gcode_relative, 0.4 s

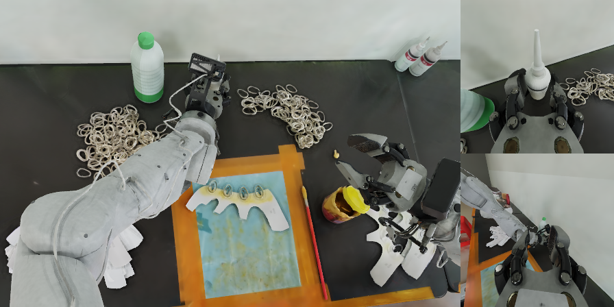R 345 -69 355, 50 86 12, 84 -51 17, 39. L 630 85 68, 92 -27 -28, -29 -96 -1, 42. Camera 149 193 885, 33 -16 -93, -4 -99 15

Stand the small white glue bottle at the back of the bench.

T1 G91 G1 X0.0 Y0.0 Z0.0 A0.0 B0.0 C0.0 S39.8
T2 G91 G1 X5.5 Y3.1 Z-10.1 A-0.2 B-0.1 C1.3 S22.1
